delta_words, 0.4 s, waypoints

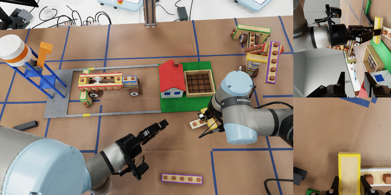R 228 790 251, 0 100 0, -95 0 -32, 32. L 25 643 182, 80 20 56, -22 97 -3, 32. Camera 828, -5 91 41, 100 5 0

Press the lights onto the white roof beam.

R down 5 near 1 tipaway 0 close 32 L right 0
